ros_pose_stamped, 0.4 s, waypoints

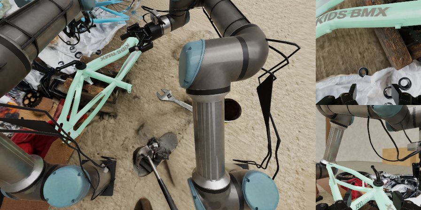R 559 167 219, -54 84 0, 84 54 -1, 76. L 660 400 167, 0 0 -100, -76 65 0, 65. Camera 86 7 762, 33 2 -94, 2 -100 -1
right_pose: {position: {x: 0.5588, y: 0.1666, z: 0.2192}, orientation: {x: -0.342, y: -0.620, z: -0.337, w: 0.621}}
right_gripper: {position: 0.0756}
left_pose: {position: {x: 0.6596, y: 0.4002, z: 0.1673}, orientation: {x: -0.420, y: 0.908, z: -0.001, w: 0.002}}
left_gripper: {position: 0.0645}

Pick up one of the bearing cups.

right_pose: {position: {x: 0.5591, y: 0.1666, z: 0.2192}, orientation: {x: -0.341, y: -0.619, z: -0.338, w: 0.622}}
right_gripper: {position: 0.0754}
left_pose: {position: {x: 0.6664, y: 0.4686, z: 0.0972}, orientation: {x: -0.242, y: 0.970, z: -0.001, w: 0.002}}
left_gripper: {position: 0.0646}
